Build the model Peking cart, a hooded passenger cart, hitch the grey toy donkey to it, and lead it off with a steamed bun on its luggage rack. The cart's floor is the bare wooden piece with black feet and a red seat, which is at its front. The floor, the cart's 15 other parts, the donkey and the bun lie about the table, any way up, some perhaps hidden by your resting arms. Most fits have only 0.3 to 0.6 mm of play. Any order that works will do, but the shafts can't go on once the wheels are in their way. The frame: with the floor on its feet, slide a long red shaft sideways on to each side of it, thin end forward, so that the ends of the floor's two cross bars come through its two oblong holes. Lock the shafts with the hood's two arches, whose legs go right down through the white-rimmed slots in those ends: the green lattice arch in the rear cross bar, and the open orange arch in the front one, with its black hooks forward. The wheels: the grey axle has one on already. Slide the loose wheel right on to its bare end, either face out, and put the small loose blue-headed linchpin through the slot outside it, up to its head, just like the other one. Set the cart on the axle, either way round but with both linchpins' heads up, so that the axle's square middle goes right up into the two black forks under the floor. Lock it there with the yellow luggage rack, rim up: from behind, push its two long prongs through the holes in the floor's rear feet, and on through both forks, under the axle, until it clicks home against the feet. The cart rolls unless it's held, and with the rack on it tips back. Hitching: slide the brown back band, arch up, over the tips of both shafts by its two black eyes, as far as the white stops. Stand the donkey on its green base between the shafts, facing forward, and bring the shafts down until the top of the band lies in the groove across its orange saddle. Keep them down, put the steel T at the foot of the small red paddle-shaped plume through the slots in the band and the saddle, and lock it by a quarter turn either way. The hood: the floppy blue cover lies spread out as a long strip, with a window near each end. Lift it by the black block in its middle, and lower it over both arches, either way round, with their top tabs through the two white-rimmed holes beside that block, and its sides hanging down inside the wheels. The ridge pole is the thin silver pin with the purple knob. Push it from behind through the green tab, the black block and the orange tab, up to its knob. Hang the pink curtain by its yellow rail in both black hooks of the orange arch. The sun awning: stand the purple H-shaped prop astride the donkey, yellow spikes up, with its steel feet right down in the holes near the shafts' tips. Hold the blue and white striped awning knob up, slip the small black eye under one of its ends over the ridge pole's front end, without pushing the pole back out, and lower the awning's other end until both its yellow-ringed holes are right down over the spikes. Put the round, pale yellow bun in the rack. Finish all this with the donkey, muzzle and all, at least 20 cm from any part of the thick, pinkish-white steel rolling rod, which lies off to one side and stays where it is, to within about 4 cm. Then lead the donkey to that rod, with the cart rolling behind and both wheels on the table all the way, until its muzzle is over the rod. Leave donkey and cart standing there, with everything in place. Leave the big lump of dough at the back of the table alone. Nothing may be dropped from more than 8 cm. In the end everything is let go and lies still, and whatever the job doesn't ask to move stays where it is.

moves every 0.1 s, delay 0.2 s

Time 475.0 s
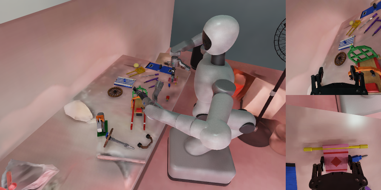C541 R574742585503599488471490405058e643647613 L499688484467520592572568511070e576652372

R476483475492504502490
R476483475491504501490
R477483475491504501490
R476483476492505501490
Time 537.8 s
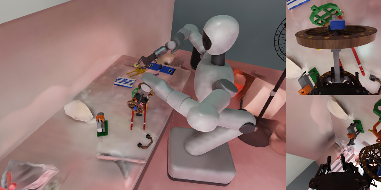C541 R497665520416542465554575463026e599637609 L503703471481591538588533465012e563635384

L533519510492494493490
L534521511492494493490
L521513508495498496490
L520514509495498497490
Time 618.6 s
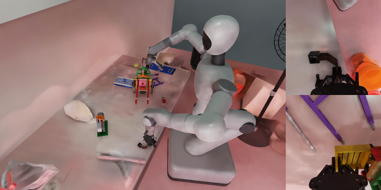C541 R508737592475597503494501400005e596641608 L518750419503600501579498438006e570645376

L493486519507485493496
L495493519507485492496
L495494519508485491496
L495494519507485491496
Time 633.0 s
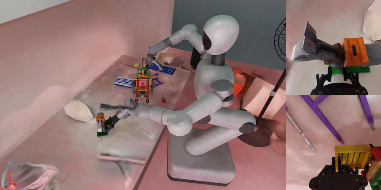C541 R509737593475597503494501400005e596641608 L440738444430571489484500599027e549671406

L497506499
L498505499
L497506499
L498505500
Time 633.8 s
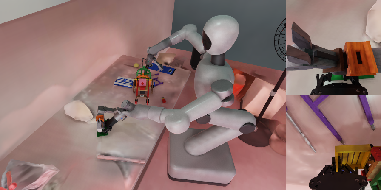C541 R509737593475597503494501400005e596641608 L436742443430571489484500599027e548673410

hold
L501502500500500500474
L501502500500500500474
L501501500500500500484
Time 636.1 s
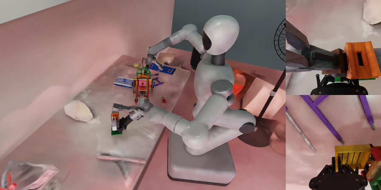C541 R509737593475597503494501400005e596641608 L465729436431572493491501600012e564668383

L533491508501503502490
L519493506
L519496509500502501490
L525497513500502501490
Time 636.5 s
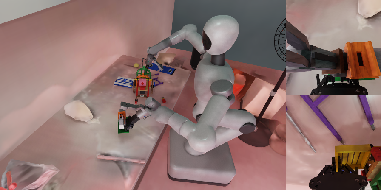C541 R509737593475597503494501400005e596641608 L475727439431572496495500600012e569667379

L532499519501503501490
L518498511
L516500514500502501490
L519501519500502502490
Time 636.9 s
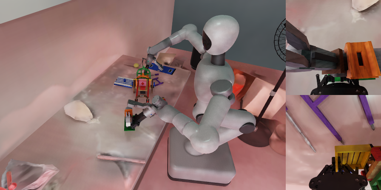C541 R509737593475597503494501400005e596641608 L486728444431572499498500600012e571668378

L526504529501504501490
L515502518
L512503520501502501490
L514505525501502501490
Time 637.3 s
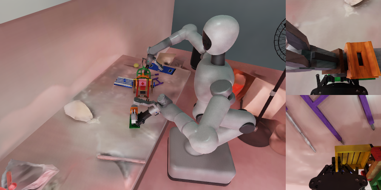C541 R509737593475597503494501400005e596641608 L494730451431572500501501600012e569670379

L518508532501504500490
L511504520
L507503517
L505503517
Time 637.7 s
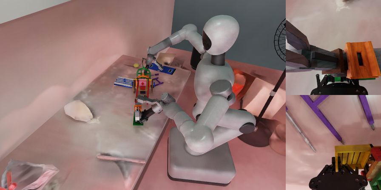C541 R509737593475597503494501400005e596641608 L499733460431572502504501600012e566673383

L505503518501501501490
L503502513
L502501510
L501501508501501501490
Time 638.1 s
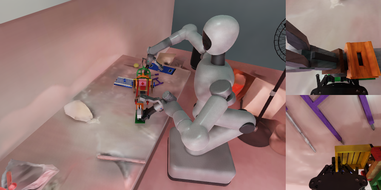C541 R509737593475597503494501400005e596641608 L502735465430572503505501600012e564676387

L501500507
L501500507e493495505
L500499507e492494506
L498497507
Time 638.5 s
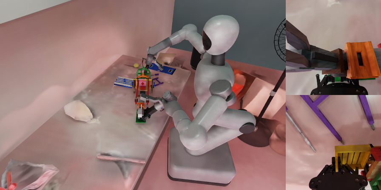C541 R509737593475597503494501400005e596641608 L503737468431572504506500600012e563677388

L499497505
L499497503
L498497501
L498497502
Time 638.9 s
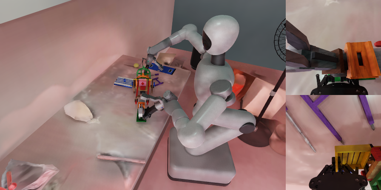C541 R509737593475597503494501400005e596641608 L504737470431572504506501600012e561676390

L498497502
L498498501
L498498500
L499498500
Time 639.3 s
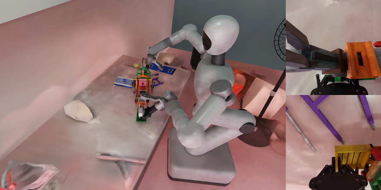C541 R509737593475597503494501400005e596641608 L503737470430572504506500600012e561676390

L499497500
L499497501
L499498501
L499498501
L499497501
L499497501
L499498501
L499502501
L499505501
L499505501
L498504501
L498504501
L499505501e497494501
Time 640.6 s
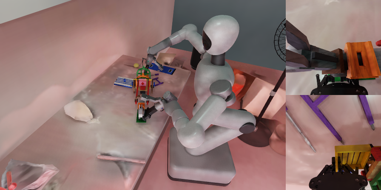C541 R509737593475597503494501400005e596641608 L503740470430572504506500600012e561677391

L499502501e495492501
L497499501
L497500501
L498501501
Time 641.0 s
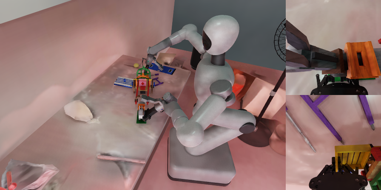C541 R509737593475597503494501400005e596641608 L503742470430572504506500600012e560676391

L499501501
hold
Le498495500
Le498495500
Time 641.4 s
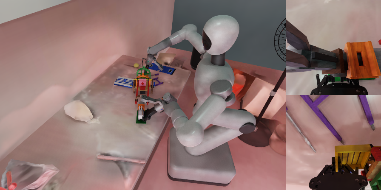C541 R509737593475597503494501400005e596641608 L503742470430571504506500600012e560676391

hold
hold
L500500500500501500514
L500500500500501500509
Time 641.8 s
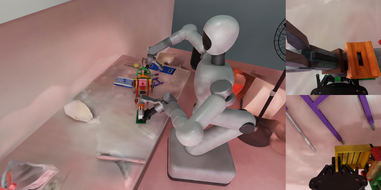C541 R509737593475597503494501400005e596641608 L503742470430571504505500600012e559675392

L500500500500500500507
hold
hold
hold
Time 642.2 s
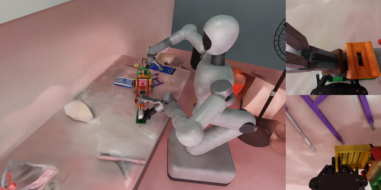C541 R509737593475597503494501400005e596641608 L503742470430571505506500600020e559675391

L501499499
L503497499
L506494500
L506493499
L508490499
L510488499e497489498
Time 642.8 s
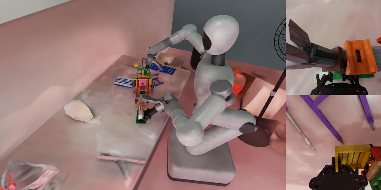C541 R509737593475597503494501400005e596641608 L505741470430571504506500600020e559674391

L512486500e496487498
L512485499
L508491500
L503497500
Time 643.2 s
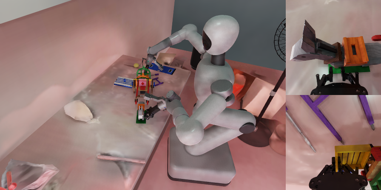C541 R509737593475597503494501400005e596641608 L509736470430571504506500600020e558671390

hold
hold
hold
L507501508502507502521
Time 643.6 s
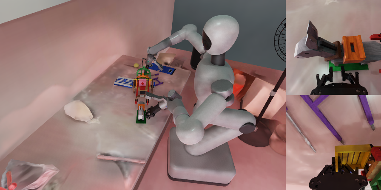C541 R509737593475597503494501400005e596641608 L510735470430571504506500600020e559669390

L514502516503515503521
L520506516503517502514
L519505516503517503500
L519506516503517503500
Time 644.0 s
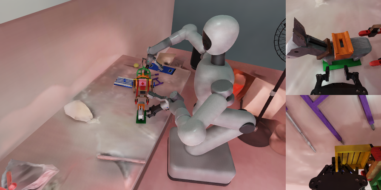C541 R509737593475597503494501400005e596641608 L514735476429568519523496597040e561669387

L519506516503517503500
L519506516503517503500
L519506516503517503500
L519506516503516502500
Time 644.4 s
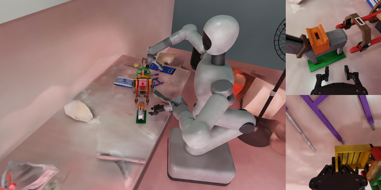C541 R509737593475597503494501400005e596641608 L521736484433562541547494588040e565668382

L519506515503516502500
L517505515502517503500
L516506514502517504500
L515505515503516504500e506504496
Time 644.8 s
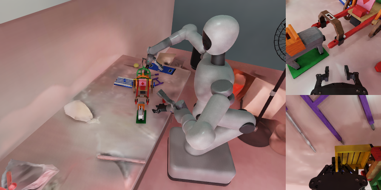C541 R509737593475597503494501400005e596641608 L530738492443557560568492573040e568668380

L516506515503516503500e505506497
L516505515503516503500
L515505516503516504500
L516505517503517504500
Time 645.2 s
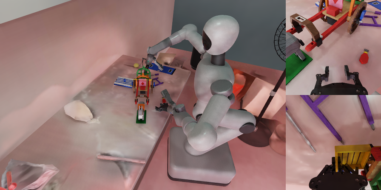C541 R509737593475597503494501400005e596641608 L537739499457550575584493553040e568668379

L516505517503517503500
L514504515503515503500
L512504512502512503500
L510504510502510503500
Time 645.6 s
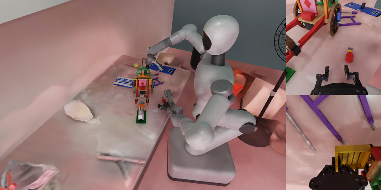C541 R509737593475597503494501400005e596641608 L544740506474544586595495531040e566669381

L505502506501506502500
L504502504500505501500
L505502505501506501500e500505502
L504502505501505501500e500506502
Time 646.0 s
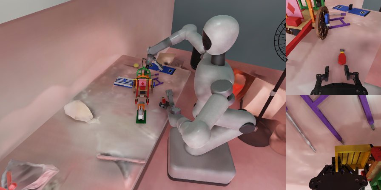C541 R509737593475597503494501400005e596641608 L548741509482542589598497521040e564670384

L504502505501504501500
L504501505501505501500
L504501505501505501500
L503501505501504501500
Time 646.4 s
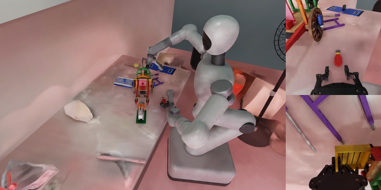C541 R509737593475597503494501400005e596641608 L550741511488540591599498513040e564671385

L501500503
hold
hold
hold
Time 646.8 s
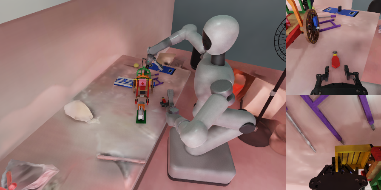C541 R509737593475597503494501400005e596641608 L551741512491539592599499510040e562672387

L498507508
L498511515
L500509512
L499507511
L498507511
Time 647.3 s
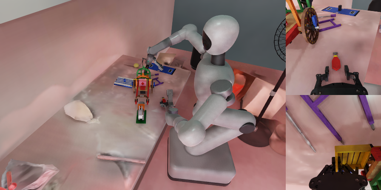C541 R509737593475597503494501400005e596641608 L551744516492539592600499510040e560674390

L499506511
L499505509
L499504506
L500503505
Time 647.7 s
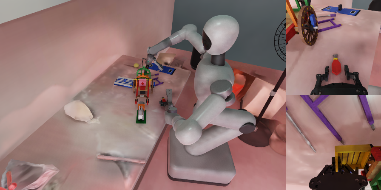C541 R509737593475597503494501400005e596641608 L550746520491539592600499510040e559677393

L499503505
L499503504
L499503504
L499503505
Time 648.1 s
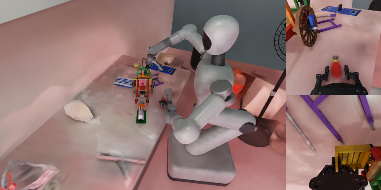C541 R509737593475597503494501400005e596641608 L550747522492539592600499510040e558678395

L500503504
L500502502
hold
L499501500499500500460
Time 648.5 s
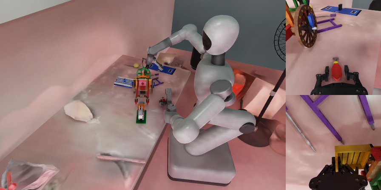C541 R509737593475597503494501400005e596641608 L550748524492539592600499510040e557678396

L499501500499500500460
L500500500500500500472e503504498
L500500500500500500476e504504498
L500501499500499500476
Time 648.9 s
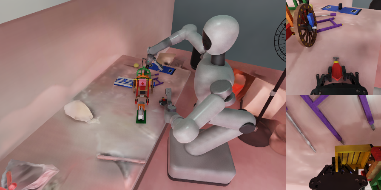C541 R509737593475597503494501400005e596641608 L550748524492540591600499509025e557679396

L500500500500500500476
hold
hold
hold
